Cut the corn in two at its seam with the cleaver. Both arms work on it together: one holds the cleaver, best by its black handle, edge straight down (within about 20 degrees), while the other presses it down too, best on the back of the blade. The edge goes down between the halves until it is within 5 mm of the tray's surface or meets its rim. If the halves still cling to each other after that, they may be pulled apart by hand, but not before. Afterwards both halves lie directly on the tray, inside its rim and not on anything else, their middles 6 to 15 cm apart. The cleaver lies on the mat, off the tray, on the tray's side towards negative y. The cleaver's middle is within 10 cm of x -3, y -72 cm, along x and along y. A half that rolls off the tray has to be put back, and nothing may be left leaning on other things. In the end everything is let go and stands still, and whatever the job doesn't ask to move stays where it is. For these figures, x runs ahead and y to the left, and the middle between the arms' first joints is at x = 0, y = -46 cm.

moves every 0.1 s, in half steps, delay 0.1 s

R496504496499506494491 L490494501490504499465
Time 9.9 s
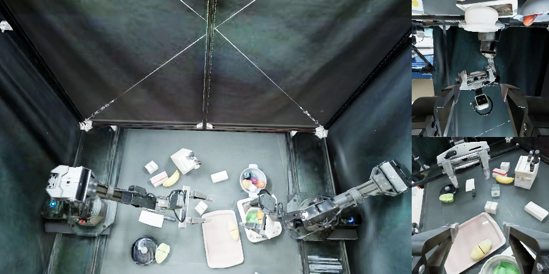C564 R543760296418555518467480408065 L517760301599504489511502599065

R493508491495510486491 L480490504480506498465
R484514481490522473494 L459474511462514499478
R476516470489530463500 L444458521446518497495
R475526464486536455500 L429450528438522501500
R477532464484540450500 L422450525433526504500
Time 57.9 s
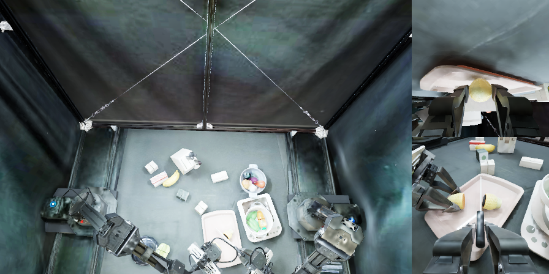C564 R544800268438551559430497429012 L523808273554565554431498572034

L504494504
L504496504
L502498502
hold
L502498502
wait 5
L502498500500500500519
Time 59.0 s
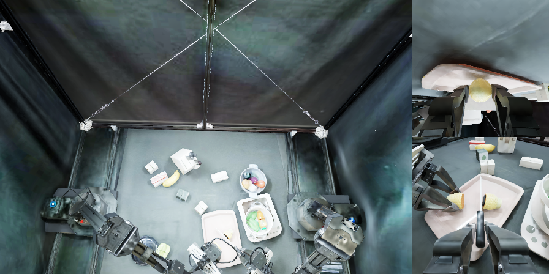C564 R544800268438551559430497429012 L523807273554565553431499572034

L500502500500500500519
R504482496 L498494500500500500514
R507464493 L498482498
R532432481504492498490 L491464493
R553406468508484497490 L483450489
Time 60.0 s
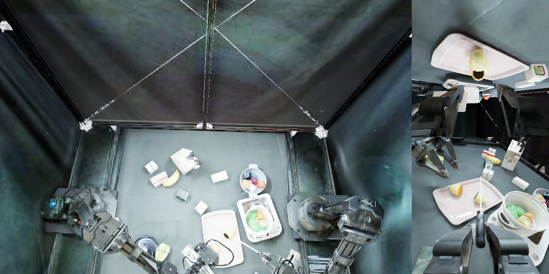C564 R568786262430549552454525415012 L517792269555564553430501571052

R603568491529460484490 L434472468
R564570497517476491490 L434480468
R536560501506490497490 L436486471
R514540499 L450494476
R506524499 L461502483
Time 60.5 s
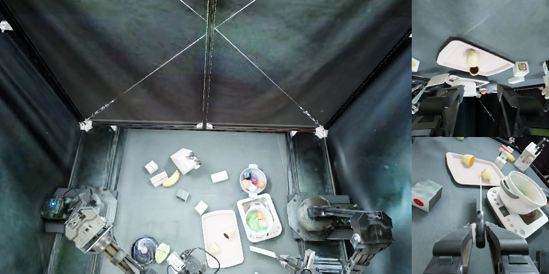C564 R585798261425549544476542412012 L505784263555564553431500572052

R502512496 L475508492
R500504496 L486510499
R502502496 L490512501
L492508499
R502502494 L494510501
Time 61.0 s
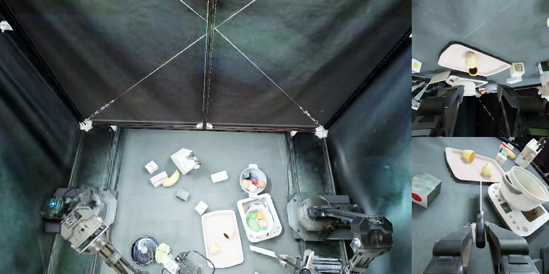C564 R585800261425549545476542413012 L501783261555564553431500572052

R502500494 L494512499
L494510499
L496510500
L498506500
L498506498
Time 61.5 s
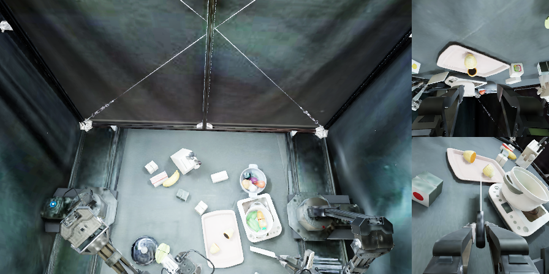C564 R586800261424549544476542412012 L501784261555565553431500572052

L498506500
L500504500
hold
hold
L500504500
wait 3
R500500500500500500540
R500500498500500502540
R500500500500498500538
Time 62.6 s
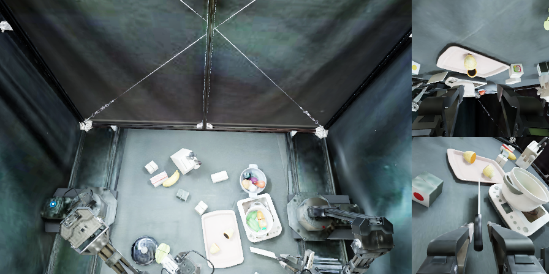C564 R586800261424548544476542412029 L501785261555565553431499572052

R500500502500500500518
R500500502500500500505
hold
hold
hold
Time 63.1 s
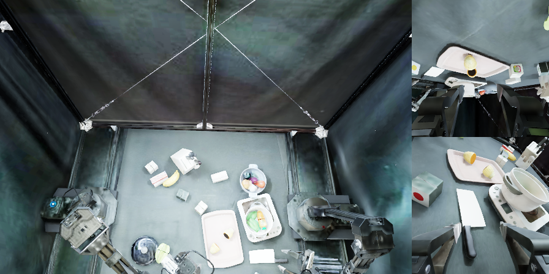C564 R586800261424548544477542412057 L501785261555565553431499572052

R498496500
R500490498
R500480498
R500472500
R500468498488496475500
R502466496476494452500
R499476492465494439482
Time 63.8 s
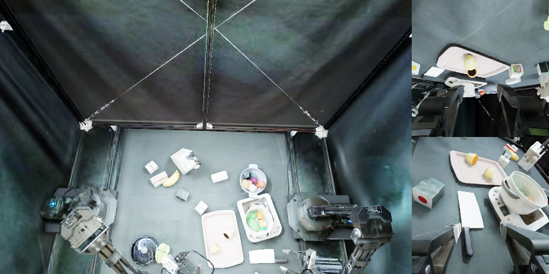C564 R586795260427556539483541410057 L501785261555565553431499572052

R497488486461496435482
R499510484461494435490
R501530486461496435500
R501536486463496439500
R501536486465498443500
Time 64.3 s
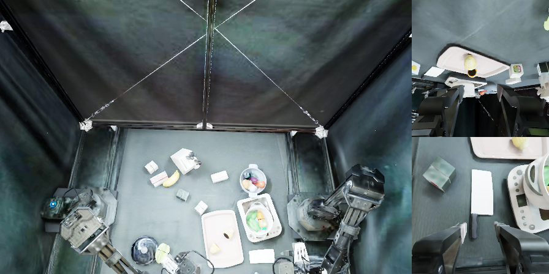C564 R586796259465592517505520402040 L501785261555565553431499572052

R501526488470500455500
R499518488477502468500
R499510490487502483500
R499506492495502494500
R499502492
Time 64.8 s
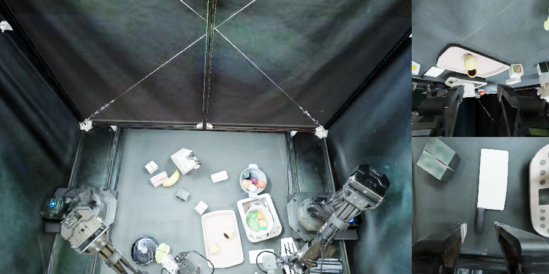C564 R587801258491600501508502400040 L501785261555565553431499572052

R497502492
R497502492
R497502492
R497500494
R497498494
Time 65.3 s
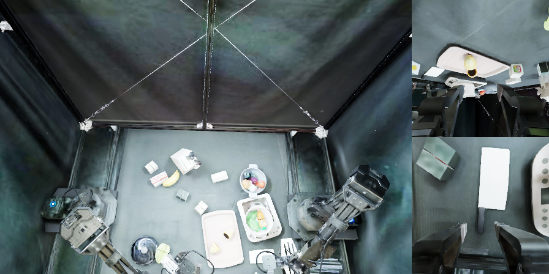C564 R587801258491600501508502400040 L501785261555565553431499572052

R496498496
R496496496
R496496496
R496498498
hold
hold
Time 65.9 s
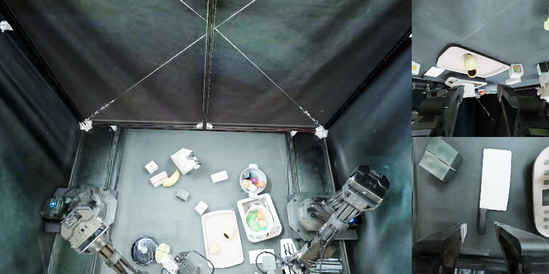C564 R587801257491600500508501400040 L501785261555565553431499572052

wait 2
R500504502500508500500
R499512506500514500500
R500512504498516500500
R501516508500510498500
R505520510
R507522511
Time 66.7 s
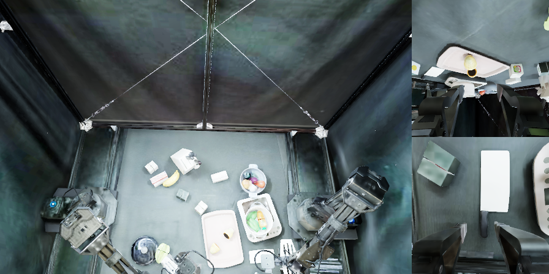C564 R586802257491600500502500400040 L501785261555565553431499572052

R509522511
R507522511
R509524511
R507522511
R509522513
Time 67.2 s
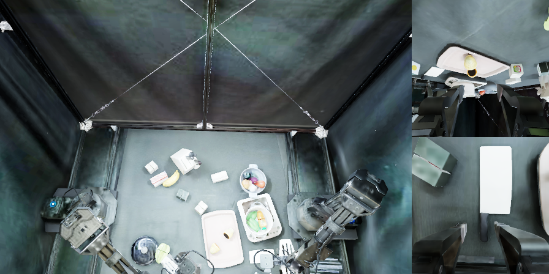C564 R586806257491600499501500400040 L501785261555565553431499572052

R509522513
R509522513
R507520511
R507518511
R507518511
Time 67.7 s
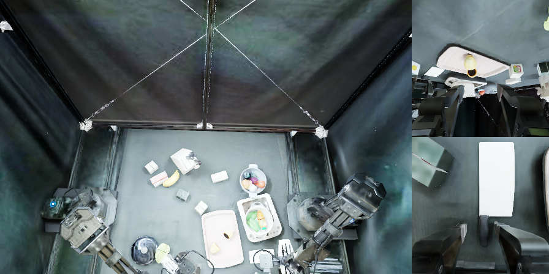C564 R586809257491600499501500400040 L501785261555565553431499572052

R507516511
R507518513
R509518513
R509518513
R500500500500500500500
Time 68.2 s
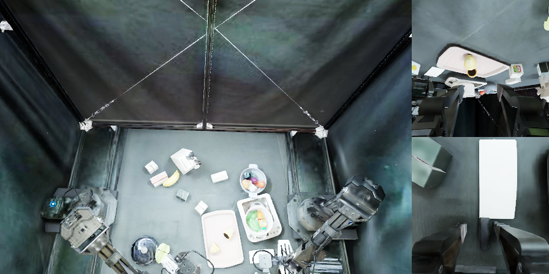C564 R586811257491600499501499400040 L501785261555565553431499572052

hold
R502500502
R504500504
R504498502
R506498504502500500488
R509498509502500500488
R507496507500502500465
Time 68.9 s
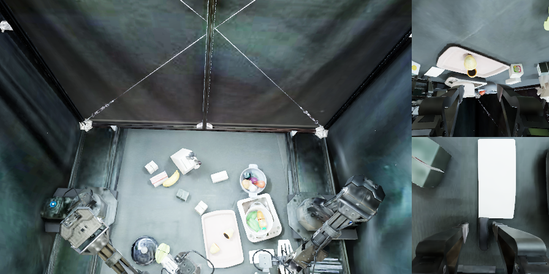C564 R586811258491600500500500400032 L501785261555565553431499572052

R508498505500500500471
R507502507502500498485
R508502505502500500487
R507502507502500500487
R508502505500500500487
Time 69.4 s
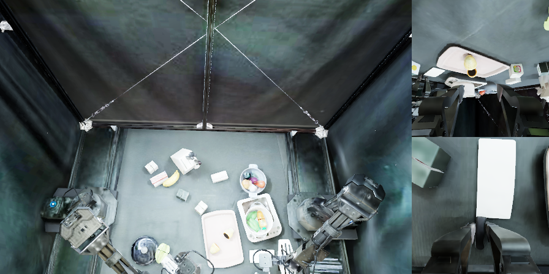C564 R586810258491600500500500400014 L501785261555565553431499572052

R509498507500498498490
R510492505
R519492510500492500490
R529494514502486500490
R542498528502478500490
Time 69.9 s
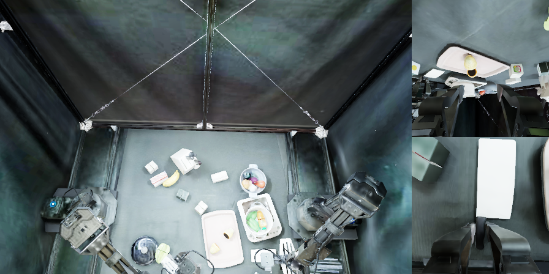C564 R588809259491600500502500400014 L501785261555565553431499572052

R547500536502472500490
R546502546500470500490
R540502552500470500490
R532506553502484498490
R522508546
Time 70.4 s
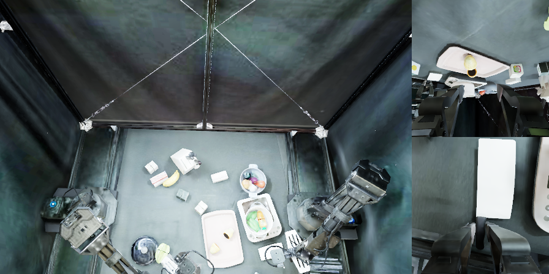C564 R598809267491600498523500403014 L501785261555565553431499572052

R513512535
R508512527
R505508516
R503506508
R501504506
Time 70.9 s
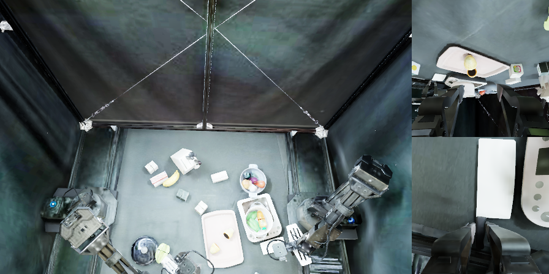C564 R600810272491600498524500403014 L501785261555565553431499572052

R501504506
R501504506
R501504506
R502504504
hold
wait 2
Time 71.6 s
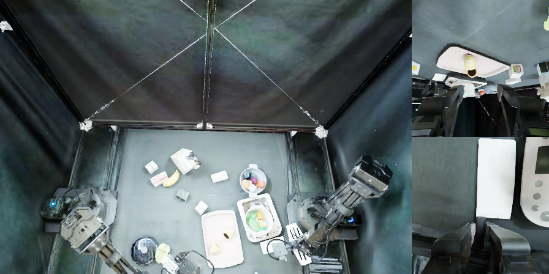C564 R600810273491600498524500403014 L501785261555565553431499572052

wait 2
R494498499500498500490
R488496499
R484500497
R480502494500498502490
R480500494
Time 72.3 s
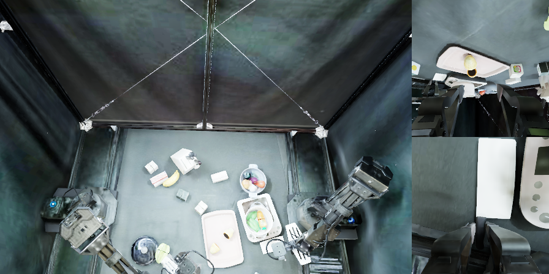C564 R600811273493600499526501403014 L501785261555565553431499572052

R482498494
R484500497
R482498494
R482498494
R482498494
R482498494
R482498494
R488490497
R492482499
R488484497
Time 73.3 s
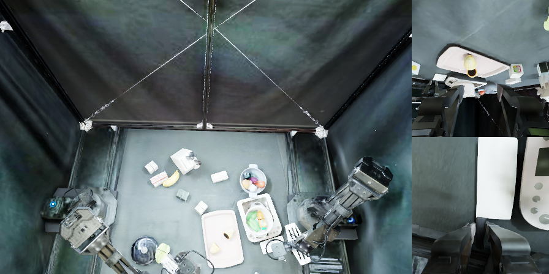C564 R599810273493600499526501403014 L501785261555565553431499572052

R485488493
R485496491
R489498491
R491502489
R493502491
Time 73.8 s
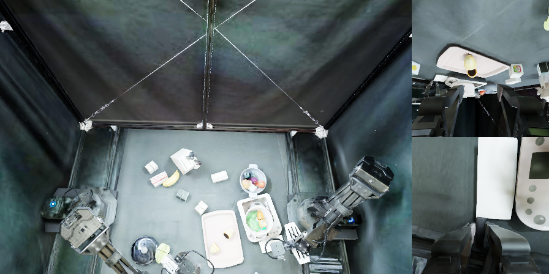C564 R598810274492600499526501403014 L501785261555565553431499572052

R493500491
R493498493
R495498494
R495498494
R495496494
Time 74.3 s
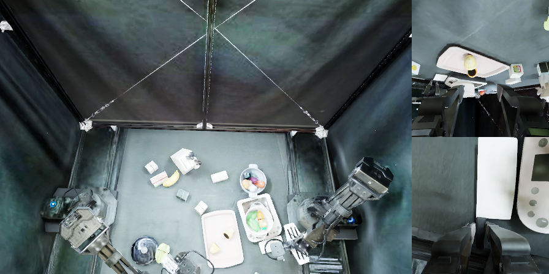C564 R598811273492600499526501403014 L501785261555565553431499572052

R494496496
R494496496
R496498496
R498498496
hold
hold
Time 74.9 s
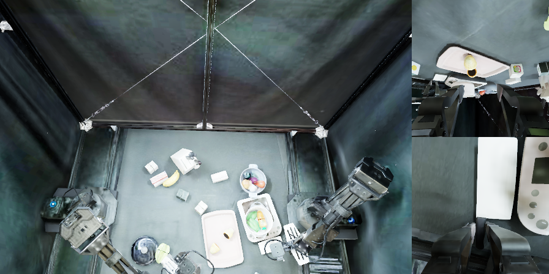C564 R597810273491600499526501404014 L501785261554565553431499572052

hold
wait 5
R502500500500500498514
R500500500500500500514
R500500500498500500511
hold
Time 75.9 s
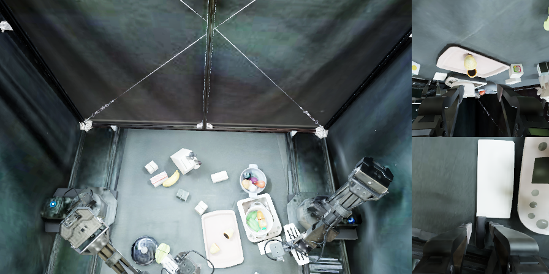C564 R597810273492600499526501403025 L501785261554565553431499572052

hold
hold
hold
R500488502
R500474500
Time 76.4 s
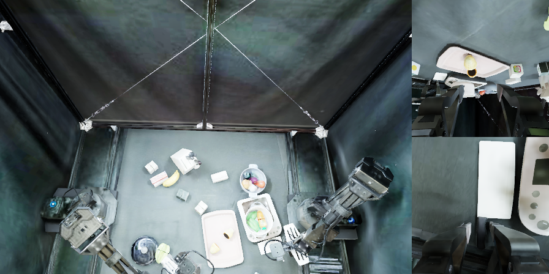C564 R597810272491600498526500403026 L501785261554565553431499572052

R499446494
R495426484
R491418469
R492422457
R487430441
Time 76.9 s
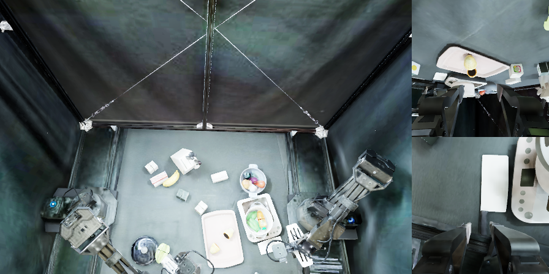C564 R596797270492600498525500403026 L501785261554565553431499572052

R484438432
R483450422
R481458420
R484470432
R487480445
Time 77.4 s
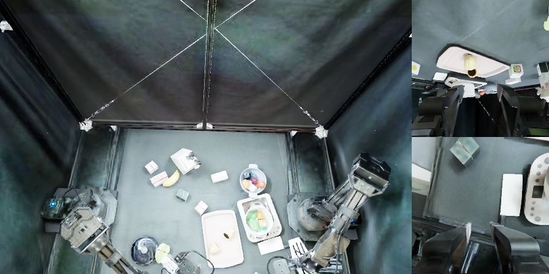C564 R593786255492600498526500403026 L501785261554565553431499572052

R493488469
R497492484
R499494492
R499494492
R499494492
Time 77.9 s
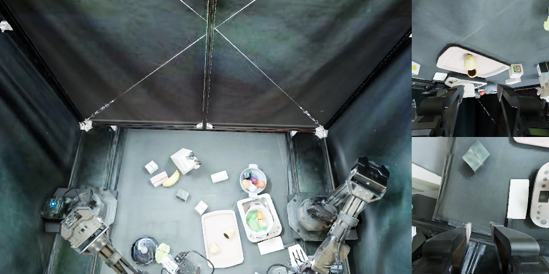C564 R591785251492600498526501403026 L501785261554565553431499572052

R499494494
R498496496
hold
hold
hold
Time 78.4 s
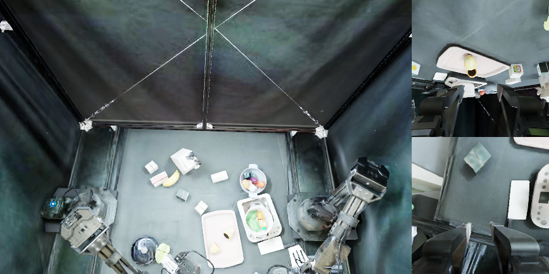C564 R591784250492600498526500403026 L501785261554565553431499572052

hold
hold
hold
hold
hold
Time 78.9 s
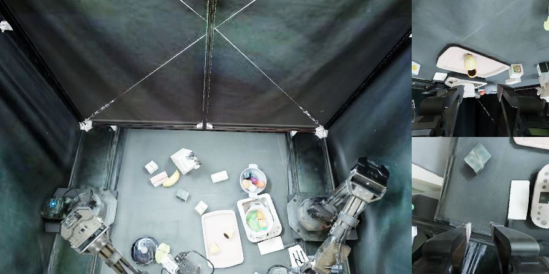C564 R591784250492600498526500403026 L501785261554565553431499572052

hold
hold
hold
hold
hold
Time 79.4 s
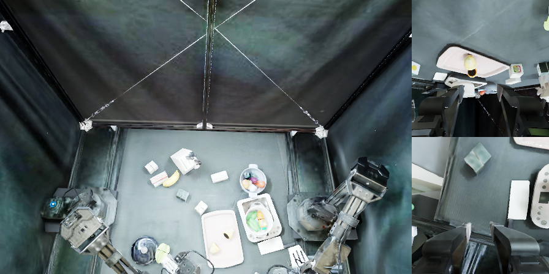C564 R591784250492600498526500403026 L501785261554565553431499572052

done
